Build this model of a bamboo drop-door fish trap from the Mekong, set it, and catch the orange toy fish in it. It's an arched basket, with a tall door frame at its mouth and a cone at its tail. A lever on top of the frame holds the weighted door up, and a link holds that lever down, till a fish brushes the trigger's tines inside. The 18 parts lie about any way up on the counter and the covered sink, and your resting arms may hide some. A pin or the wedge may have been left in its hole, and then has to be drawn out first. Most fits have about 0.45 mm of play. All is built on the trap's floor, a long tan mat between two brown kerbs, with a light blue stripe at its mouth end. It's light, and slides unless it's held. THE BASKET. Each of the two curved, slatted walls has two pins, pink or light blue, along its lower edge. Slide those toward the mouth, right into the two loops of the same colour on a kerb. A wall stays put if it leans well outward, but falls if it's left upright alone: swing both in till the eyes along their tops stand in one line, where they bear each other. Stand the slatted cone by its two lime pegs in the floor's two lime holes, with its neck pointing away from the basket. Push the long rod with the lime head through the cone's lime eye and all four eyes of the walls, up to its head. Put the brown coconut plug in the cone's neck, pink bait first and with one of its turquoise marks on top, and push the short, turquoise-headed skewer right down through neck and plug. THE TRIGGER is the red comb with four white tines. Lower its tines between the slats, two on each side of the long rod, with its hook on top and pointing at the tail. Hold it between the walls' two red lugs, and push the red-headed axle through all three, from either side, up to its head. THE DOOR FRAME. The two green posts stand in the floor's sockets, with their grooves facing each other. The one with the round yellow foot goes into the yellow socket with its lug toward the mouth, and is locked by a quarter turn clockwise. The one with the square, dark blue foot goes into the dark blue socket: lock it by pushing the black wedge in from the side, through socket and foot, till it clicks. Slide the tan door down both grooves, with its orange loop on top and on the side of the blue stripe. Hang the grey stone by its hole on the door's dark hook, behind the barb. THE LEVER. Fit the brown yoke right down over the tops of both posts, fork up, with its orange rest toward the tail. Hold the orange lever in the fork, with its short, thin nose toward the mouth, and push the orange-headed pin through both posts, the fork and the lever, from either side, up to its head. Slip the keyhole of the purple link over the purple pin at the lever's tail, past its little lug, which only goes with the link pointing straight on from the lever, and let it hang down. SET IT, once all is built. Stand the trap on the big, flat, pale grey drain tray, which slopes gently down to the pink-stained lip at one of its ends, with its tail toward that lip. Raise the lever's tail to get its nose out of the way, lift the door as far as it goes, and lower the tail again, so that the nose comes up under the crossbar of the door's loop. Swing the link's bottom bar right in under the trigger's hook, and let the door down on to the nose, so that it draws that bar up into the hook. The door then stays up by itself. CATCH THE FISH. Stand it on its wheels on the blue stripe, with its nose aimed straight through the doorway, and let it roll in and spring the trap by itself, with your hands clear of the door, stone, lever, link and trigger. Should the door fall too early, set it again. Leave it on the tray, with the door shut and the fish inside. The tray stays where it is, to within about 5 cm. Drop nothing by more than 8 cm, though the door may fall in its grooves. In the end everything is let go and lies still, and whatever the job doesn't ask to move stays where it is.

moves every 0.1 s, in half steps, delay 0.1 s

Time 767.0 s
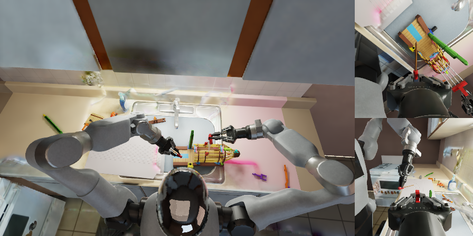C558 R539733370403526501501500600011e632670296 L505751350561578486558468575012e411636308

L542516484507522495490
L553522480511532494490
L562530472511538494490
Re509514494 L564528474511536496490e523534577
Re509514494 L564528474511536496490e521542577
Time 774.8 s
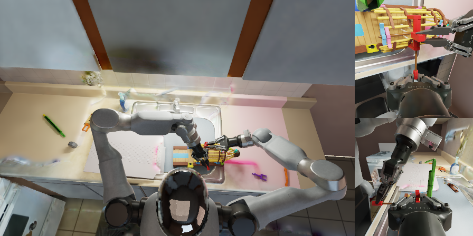C558 R537762371406534501501500600011e638688303 L542770343548578459586448502012e422682359

R502502500499500506490 L501500516
R502502498499500506490 L499500515
L501500514
R500504498 L501502514
R500502498 L500502512e496514503
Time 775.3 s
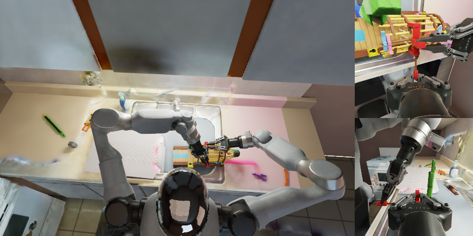C558 R537762371404529502502500600011e638690303 L542770346548578459586448502012e422683360

R499502496 L501500508e494514503
R499502496 L501500506
R499502496 L501500506
L501502506
L501502504
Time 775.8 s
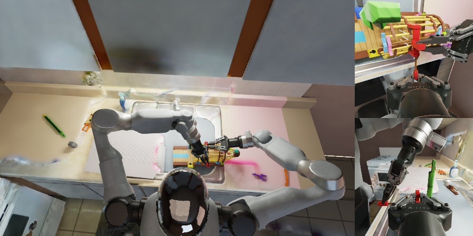C558 R537762371404529502502500600011e638690303 L542770346548578459586448502012e422685360

L501500504
hold
R500500498500500500514 L500500500496502499490
L500500498490506500490
L501502504492504500490
R503500504500500500493 L501504508e501526508
R503500504500500500490 L498502509e497528507
